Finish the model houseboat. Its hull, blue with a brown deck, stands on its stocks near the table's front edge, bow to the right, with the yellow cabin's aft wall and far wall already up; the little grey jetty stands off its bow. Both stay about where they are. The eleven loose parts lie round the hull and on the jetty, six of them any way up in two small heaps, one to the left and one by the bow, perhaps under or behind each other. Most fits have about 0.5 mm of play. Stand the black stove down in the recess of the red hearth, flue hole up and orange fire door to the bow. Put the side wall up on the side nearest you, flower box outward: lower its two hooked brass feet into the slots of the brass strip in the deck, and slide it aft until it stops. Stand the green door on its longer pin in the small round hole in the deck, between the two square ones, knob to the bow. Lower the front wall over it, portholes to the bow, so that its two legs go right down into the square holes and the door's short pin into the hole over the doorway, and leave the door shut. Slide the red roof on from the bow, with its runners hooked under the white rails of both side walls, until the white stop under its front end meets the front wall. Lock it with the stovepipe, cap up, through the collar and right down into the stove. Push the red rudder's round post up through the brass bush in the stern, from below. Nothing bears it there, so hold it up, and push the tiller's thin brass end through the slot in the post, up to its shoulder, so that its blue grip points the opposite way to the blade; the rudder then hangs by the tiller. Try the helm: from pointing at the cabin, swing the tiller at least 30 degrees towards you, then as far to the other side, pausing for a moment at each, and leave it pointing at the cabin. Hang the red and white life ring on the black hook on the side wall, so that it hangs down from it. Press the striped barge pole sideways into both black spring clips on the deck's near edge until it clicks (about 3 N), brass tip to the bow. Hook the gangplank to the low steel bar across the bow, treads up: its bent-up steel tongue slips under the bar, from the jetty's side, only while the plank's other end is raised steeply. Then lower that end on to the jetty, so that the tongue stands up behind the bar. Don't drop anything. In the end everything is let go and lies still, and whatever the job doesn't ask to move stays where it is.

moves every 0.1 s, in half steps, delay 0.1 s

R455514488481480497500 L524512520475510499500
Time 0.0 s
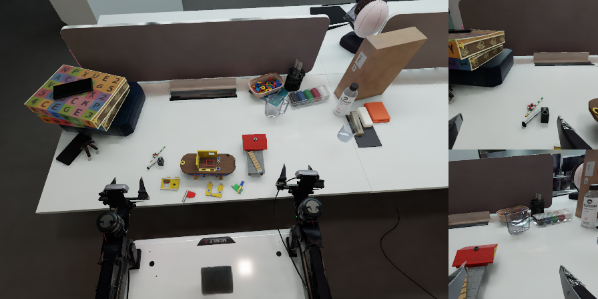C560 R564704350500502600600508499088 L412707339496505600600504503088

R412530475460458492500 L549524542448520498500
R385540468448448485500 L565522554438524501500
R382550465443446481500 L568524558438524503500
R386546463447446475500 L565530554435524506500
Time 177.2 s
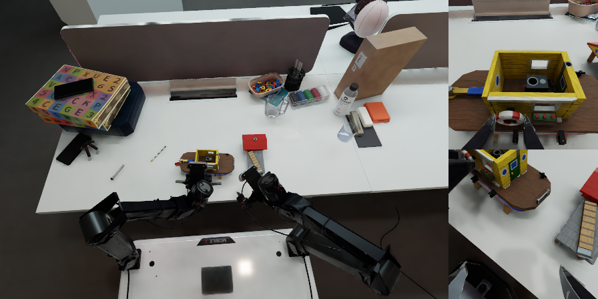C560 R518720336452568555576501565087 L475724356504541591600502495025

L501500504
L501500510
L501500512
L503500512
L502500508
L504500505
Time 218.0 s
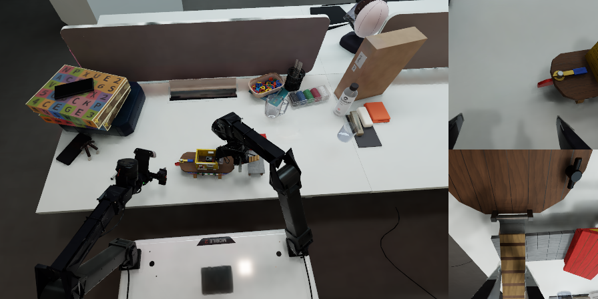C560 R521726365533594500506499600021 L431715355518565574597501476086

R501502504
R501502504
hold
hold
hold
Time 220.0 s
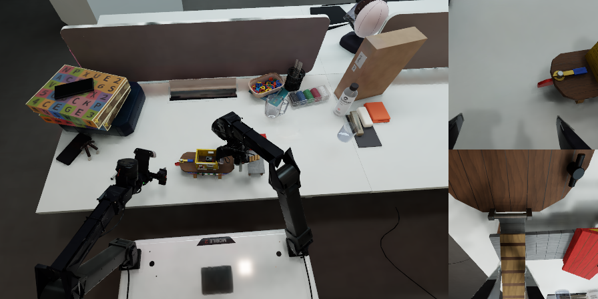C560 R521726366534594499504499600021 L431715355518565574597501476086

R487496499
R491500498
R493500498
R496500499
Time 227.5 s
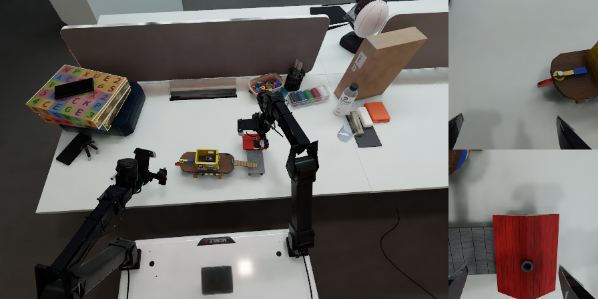C560 R530726392477597500500500600086 L431715355518565574597501476086

R513506509496498493500
R511506511498498492500
R513506509498498492500
R510504506496500495500
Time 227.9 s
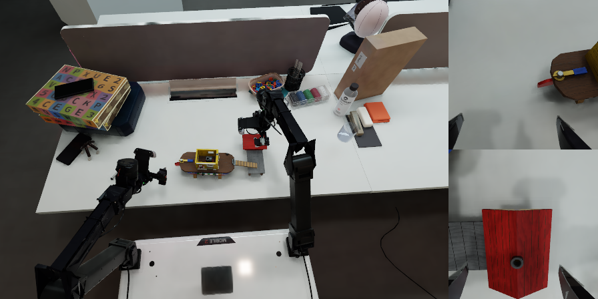C560 R532727394481598500499500600086 L431715355518565574597501476086

R506502500
R505500496
R503500497
R504500499
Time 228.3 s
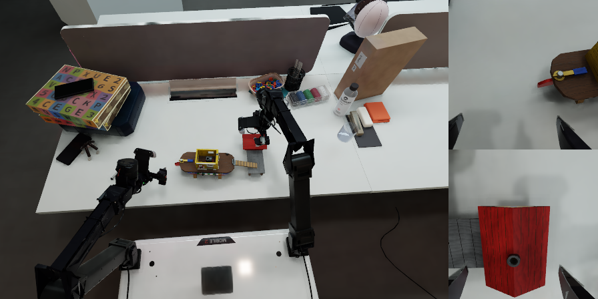C560 R532727395482598499499501600086 L431715355518565574597501476086

hold
hold
hold
hold
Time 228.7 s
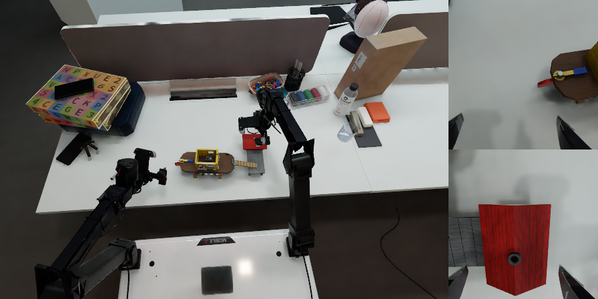C560 R533727395483598498499501600086 L431715355518565574597501476086

hold
R496522499
R491544498502500501500
R489548499
R487532506
R489520505
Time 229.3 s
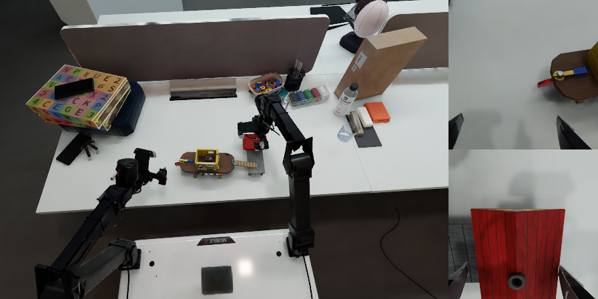C560 R532735394483599498498502600086 L431715355518565574597501476086

R492520502
R495510504
R495502504
R495500504501500502482
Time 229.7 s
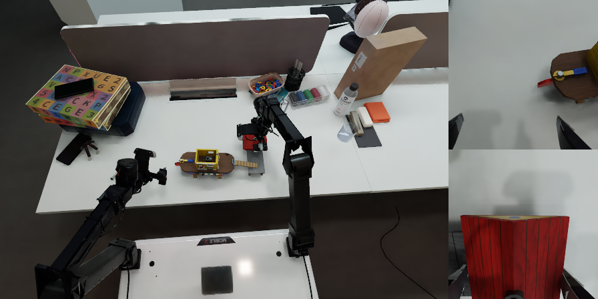C560 R531738394483598499498501600086 L431715355518565574597501476086

R494500502501500502482
R496502499501500502489
R496502499501500502489
R496502499501500502489
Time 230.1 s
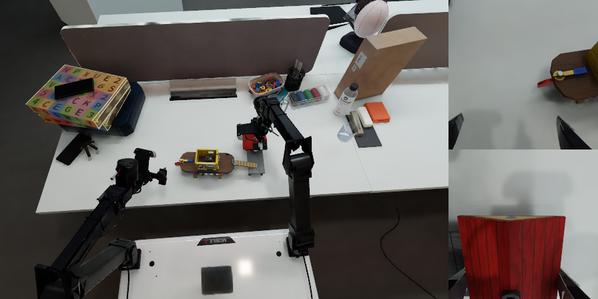C560 R531738394483598499498501600080 L431715355518565574597501476086

R496476499
R496452501
R498456501
R501478498
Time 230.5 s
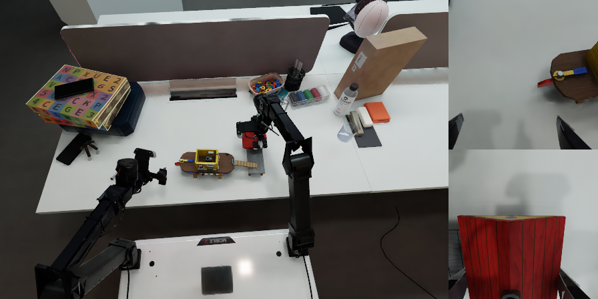C560 R531733395482598500498500600080 L431715355518565574597501476086

R502494493
R501494498
R500494500
R500494500
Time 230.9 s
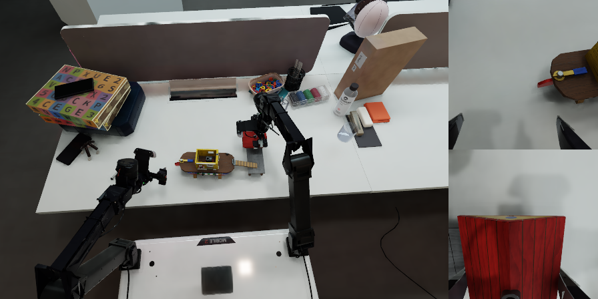C560 R531732394482598499498501600080 L431715355518565574597501476086

R500494500
hold
hold
hold
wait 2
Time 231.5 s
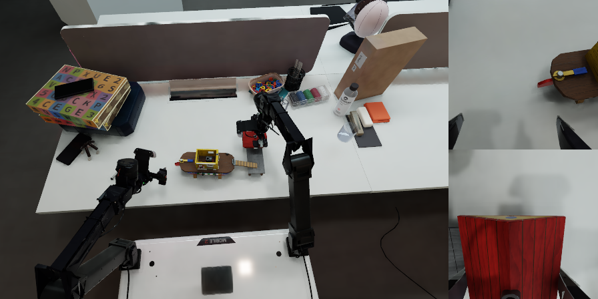C560 R531732394482598499498501600080 L431715355518565574597501476086

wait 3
R475474470500502500490
R448448440499504498490
R435446431
R443462439
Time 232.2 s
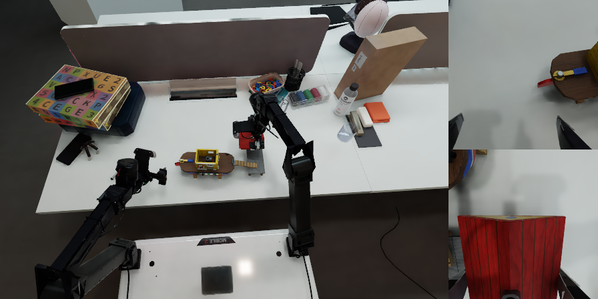C560 R524725388482598500498500600080 L431715355518565574597501476086

R458478445497504497490
R475486463499506496490
R471488462501506498490
R465492458
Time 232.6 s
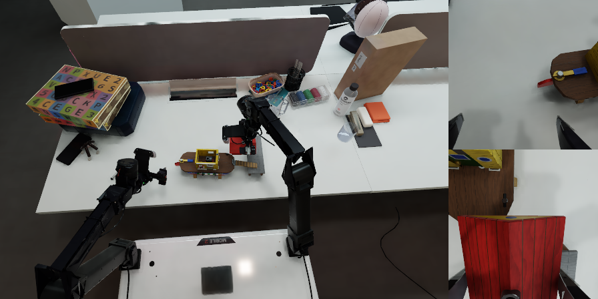C560 R516720378482598499500501600080 L431715355518565574597501476086

R461492459
R467494470
R480498481
R484504488
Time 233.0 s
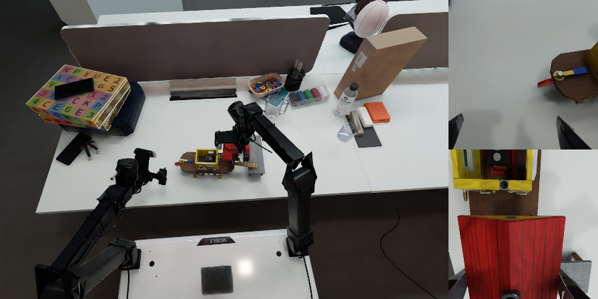C560 R509717370482598499501501600080 L431715355518565574597501476086

R483508490
R483512492501502498490
R486510494
R489510497
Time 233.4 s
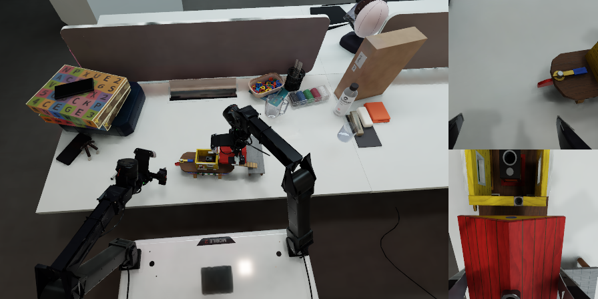C560 R506718367482598499501501600080 L431715355518565574597501476086

R489508497
R488510495
R489508497
R494506500
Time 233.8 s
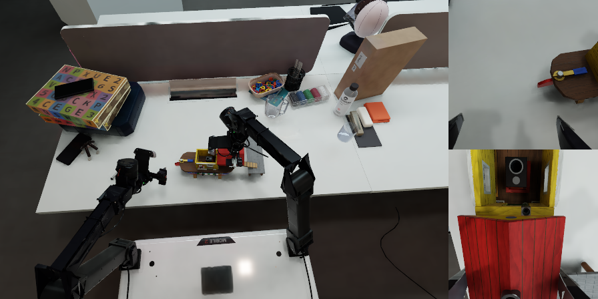C560 R504719366483598499502501600080 L431715355518565574597501476086

R499504504
R502506506
R501504504
R501504504
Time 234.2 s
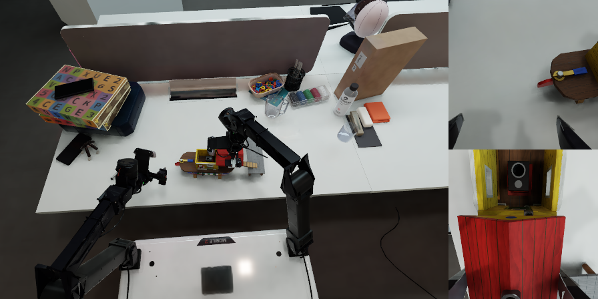C560 R503719366483598499502501600080 L431715355518565574597501476087

R501504504
hold
hold
hold
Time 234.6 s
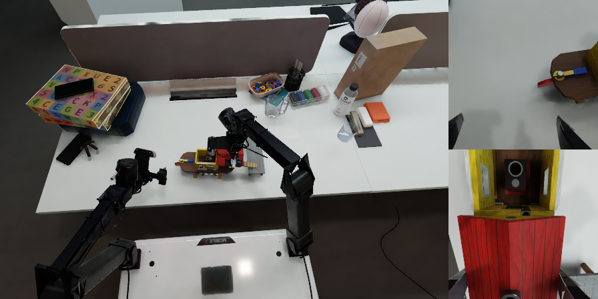C560 R504720366483599500502500600080 L431715355518565574597501476087

hold
R494502502498502501490
R488504501
R486506502
R485506500
R488504501
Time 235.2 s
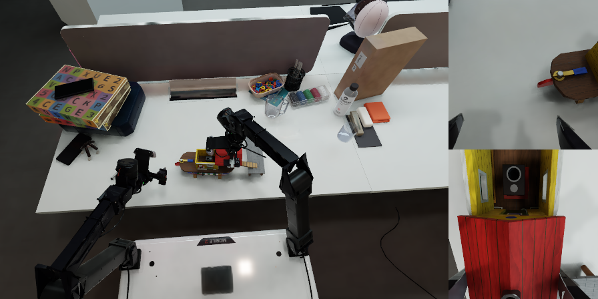C560 R502720366483599500503501600080 L431715355518565574597501476087

R488506501
R486504502
R484502500
R483502499
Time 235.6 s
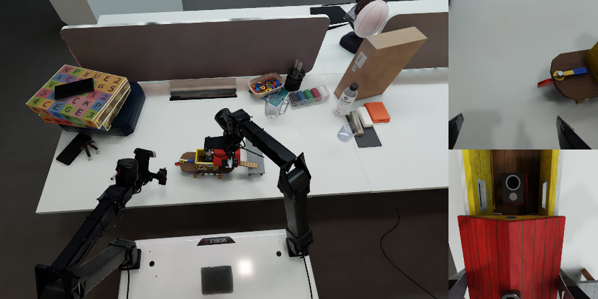C560 R500721367483599500503501600080 L431715355518565574597501476087

R484502500
R485502500
R494502500
hold
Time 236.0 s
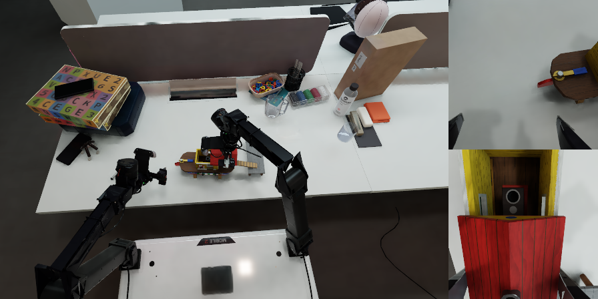C560 R497721367483598500503500600080 L431715355518565574597501476087

hold
hold
R484502500
R466500499
R454500500
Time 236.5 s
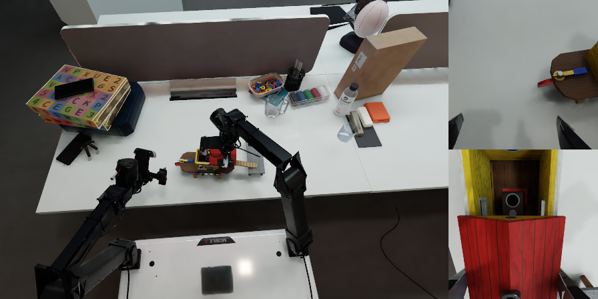C560 R496721367483599500503501600080 L431715355518565574597501476087

R454500500
R461500501
R463500500
R473500499
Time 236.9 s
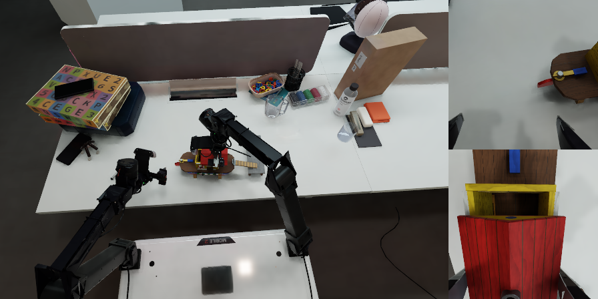C560 R487721367483598500503501600080 L431715355518565574597501476087

R479500500
R483500499
R483500499
R485500498
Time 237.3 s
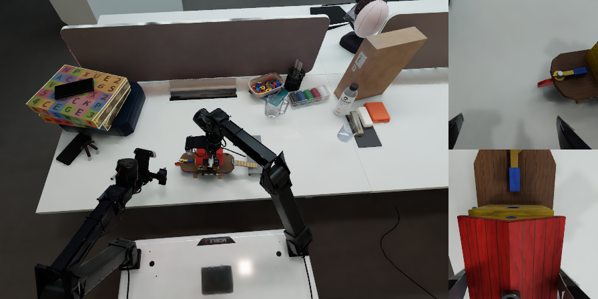C560 R483721367483599500503501600080 L431715355518565574597501476087

R487500499
R487500499
R487500499
R491500498
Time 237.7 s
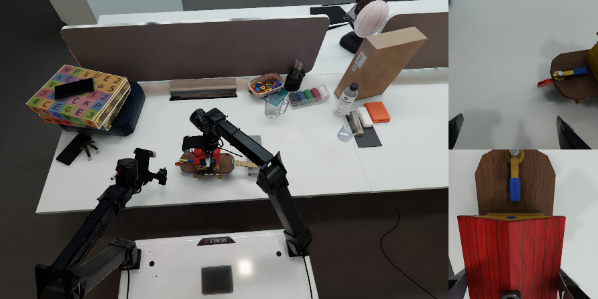C560 R480721367483599500503501600080 L431715355518565574597501476087

R496500499
R496500499
R496500499
R496500499
R496500499
R496500499
R496500499
R496500499
R496500499
R496500499
R496500499
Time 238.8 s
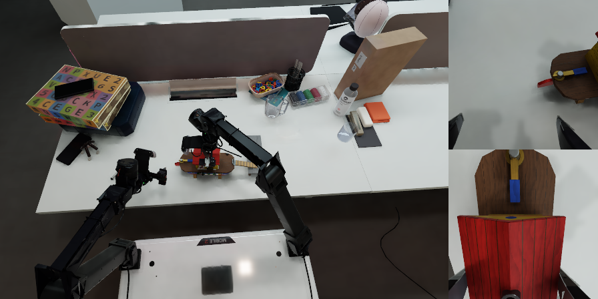C560 R480721367484599500503501600080 L431715355518565574597501476087

R496500499
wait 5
R496500501501498502514
R496500501501498502509
R498500501501500502507
R517502501
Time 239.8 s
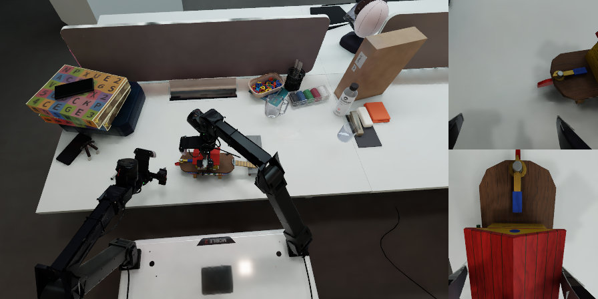C560 R477721367481598500502501600087 L431715355518565574597501476087

R520502505
R514496504
R508494500
R504496499
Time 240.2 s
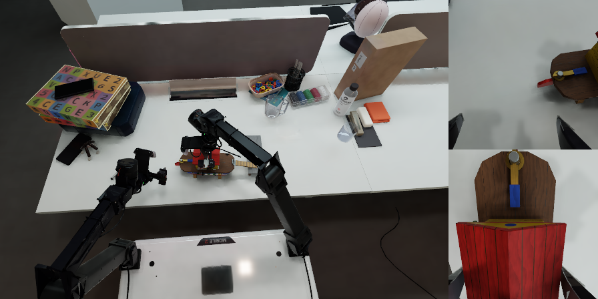C560 R479721367482598500503501600087 L431715355518565574597501476087

hold
hold
hold
R504470499505500503500 L477510500488478480491
R506440500510500507500 L455522502477456461491
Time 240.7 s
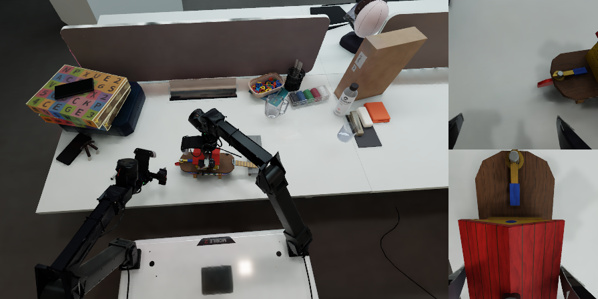C560 R480720367482598500503500600087 L430715355518566573597499477085

R513426496516508520500 L444528499469442450489
R517432493516514529500 L447528496469440448493
R524460489515528548500 L449526496471438448486
R529484486517536562500 L449526496473436447489
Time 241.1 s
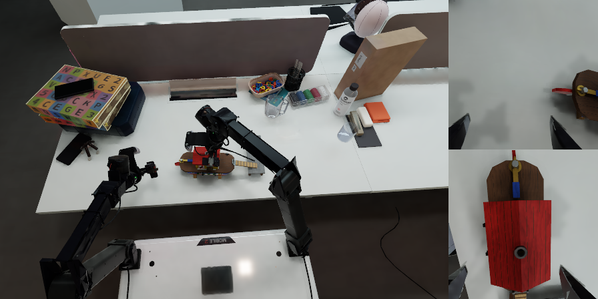C560 R484709364471595510509493599087 L420720355512574567595472514071

R531490483519538574500 L451526497473436447483
R526482489522536579500 L451524497475436449488
R527476484523530581500 L451524497476434451488
R533474483523524583500 L451526495476434451493
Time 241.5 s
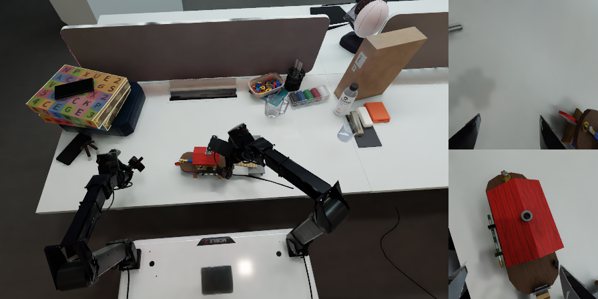C560 R494710358441575529536493593087 L410724355509580559568452555052

R540472478525518582500 L451526495476432451486
R543468475530512583500 L453524495478432450489
R521468488521506554500 L455524494478432452483
R500466500514500527500 L455524494479430454488
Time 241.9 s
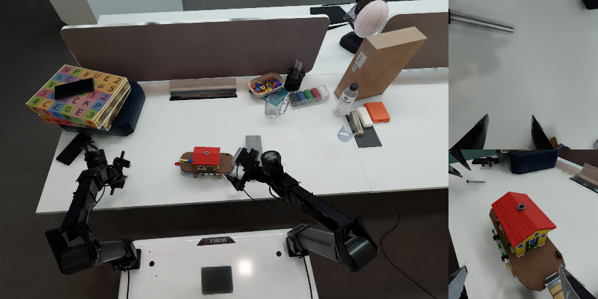C560 R503710352419538545549501587087 L400728355509585551523448583036

R493474506509498510500 L455524494479430454488
R497490503 L455524496481430453494
R497494503 L455524496481428453500
R497494503 L457522493481428453500
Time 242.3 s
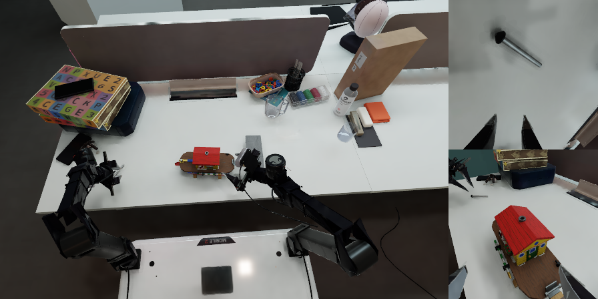C560 R503707352417530546549501587087 L390733355511589545472459587022

R499496502 L457522493479428454500
L457522493479428454500
L459522493481428453500
L460522492481426453500
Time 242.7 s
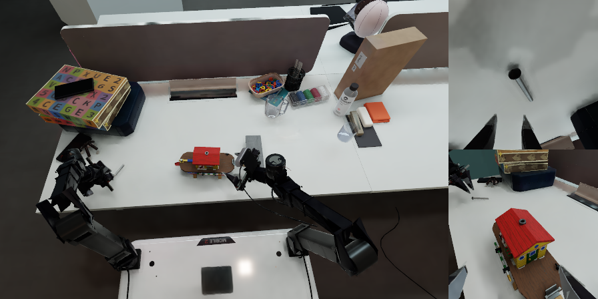C560 R502706353416529546548500588087 L380736355515590540428482567022

L479514493487452468500
L498506494493480483500
L509500495498496492500
L509502495498498494500
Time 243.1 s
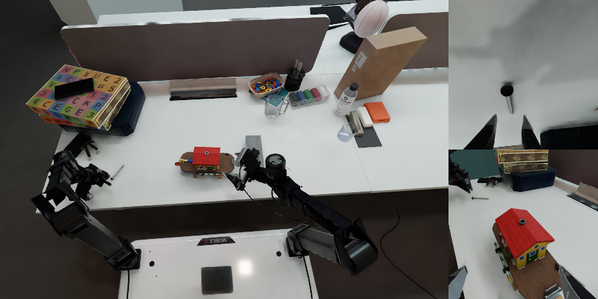C560 R502706353416529546548500588087 L376738355517590539412497547022

L509502495496498495500
L509502495
L507502494
L503502497
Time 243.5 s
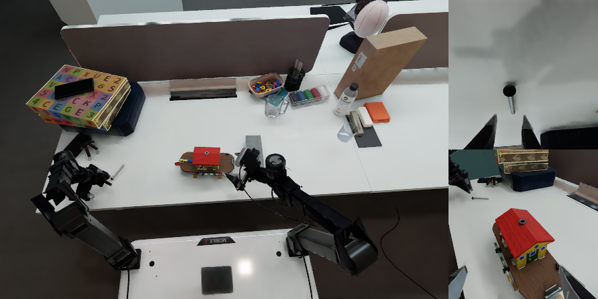C560 R502706353416529546548500588087 L376738355518591538411499546022

hold
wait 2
L506520507
L512540513
L511542516
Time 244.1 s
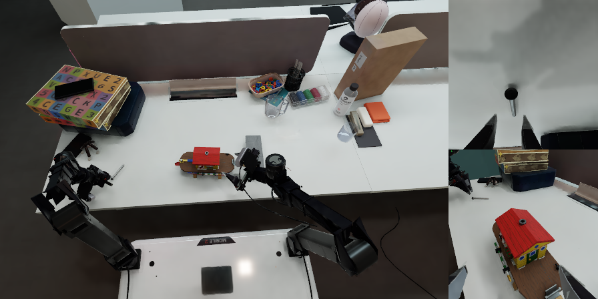C560 R502706353416529546548500588087 L377741355519591538411500546022

L504532515
L497522513
L497520511
L495512505
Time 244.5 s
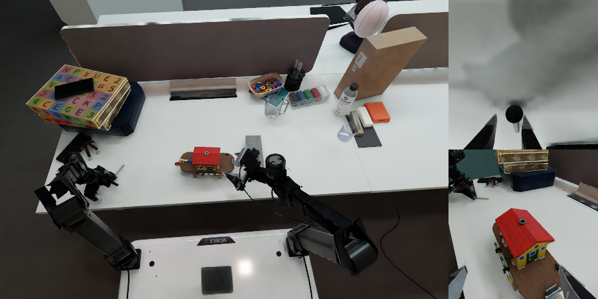C560 R502706353416529546548500588087 L379747357520590538411501546022

L496506501
L496504499499500502478
L496504499499500502478
L498504499499500502490
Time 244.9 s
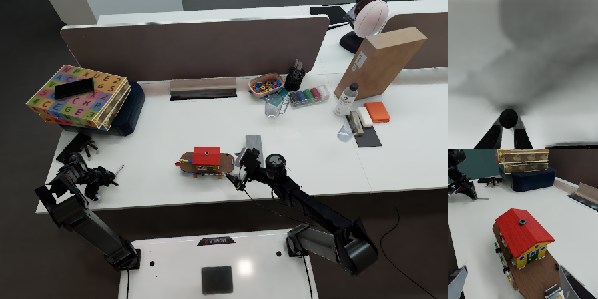C560 R502706353416529546548500588087 L379747358520590538411500546009

L497504497499500502495
L497504497499500502495
L497504497499500502495
L498486499
L498468501
L498456499
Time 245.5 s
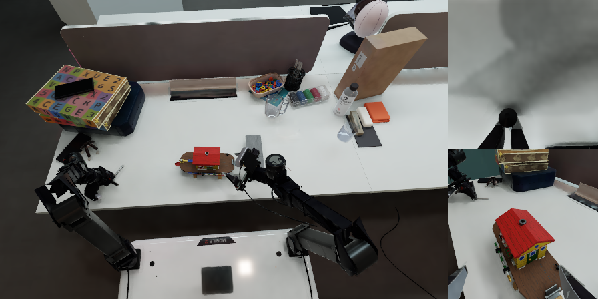C560 R502706353416529546548500588087 L379747358520591538411500546006

L498450501
L500466500
L501482502
L501492502
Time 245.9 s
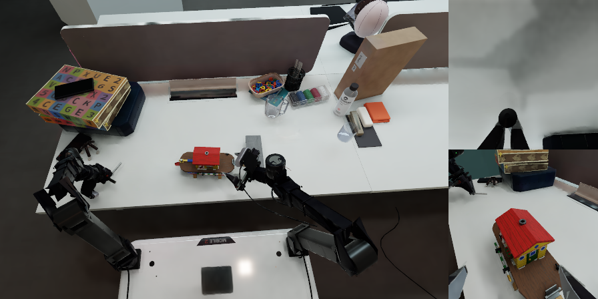C560 R502706353416529546548500588087 L379741358519591537411500546006

L501492504
L501492504
L499492504
L499492502
L501494502
L502496501
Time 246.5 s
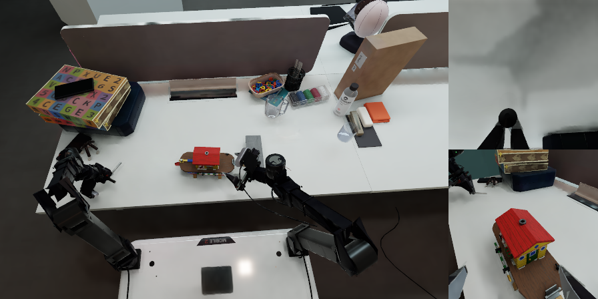C560 R502706353416529546548500588087 L378740358519591537411500546006

hold
hold
L532476503508528514495
L564454505514554527495
L583444506517568537495
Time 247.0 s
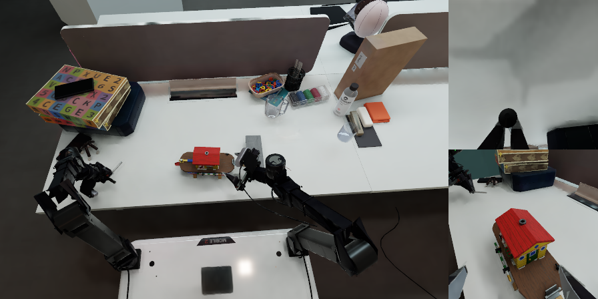C560 R502706353416529546548500588087 L382737358518590539416494554006

L580450503517568539495
L575456502517568539495
L576456504518568541495
L576456504518568541495
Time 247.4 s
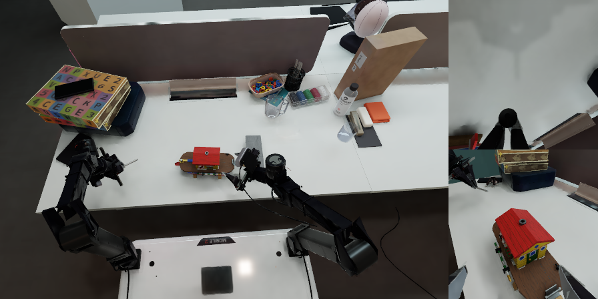C560 R502706353416529546548500588087 L398726360516589543451469582006

L576456504520568542495
L574458506522566542495
L577456509524566541495
L576458512526566542495
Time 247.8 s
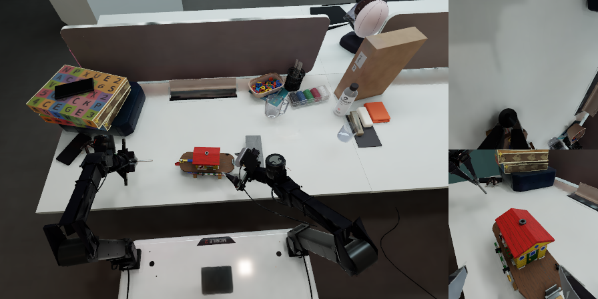C560 R502706353416529546548500588087 L414717360516586548500451587006

L577456514528566542495
L577454516531564543495
L577454516533564543495
L578456518535562542495
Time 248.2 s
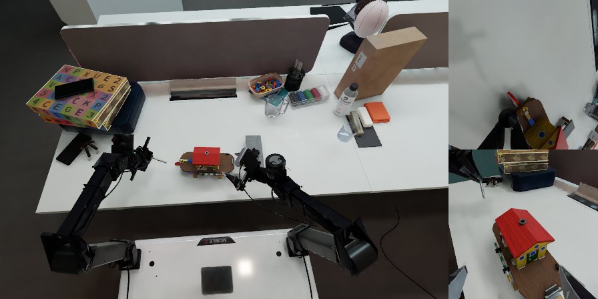C560 R502706353416529546548500588087 L430710361519582555548444568006

L580456519537562542495
L583458520539562541495
L585458520540562541495
L587462521543560542495
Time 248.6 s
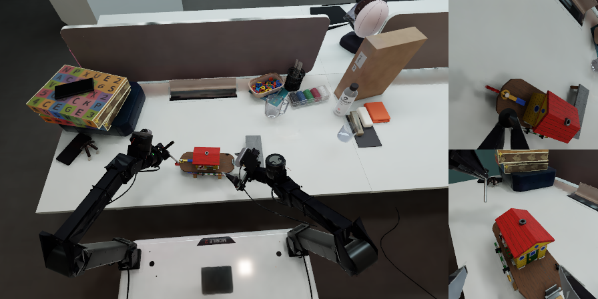C560 R502706353416529546548500588087 L447703363525575562581449528006

L589462521545558541495
L589462523547556541495
L591462522548556538495
L593466522550556538495
